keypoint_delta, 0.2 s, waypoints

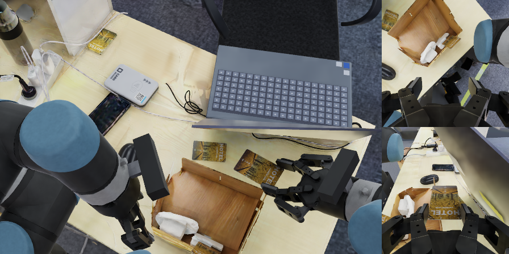R 165 763 296, -70 54 48, 56 -1 83, 50. L -83 696 197, 23 97 -6, 29 -13 -95, 72. Camera 984, 0 88 47, 100 0 0

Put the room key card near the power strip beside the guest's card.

R532511498508502511498502493 L500500500502499496499500505
